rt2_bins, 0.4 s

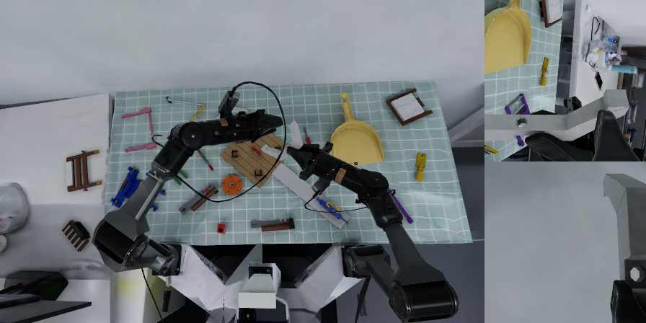R 280 -99 278, 55 80 -23, -72 60 36, 16. L 314 -43 369, 29 -85 -44, 7 -44 90, 28. Camera 0 -11 1062, 30 6 -95, 1 -100 -6

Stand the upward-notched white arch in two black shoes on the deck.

0 158 113 138 141 135 94 255 128 128 128 128 128 128 181
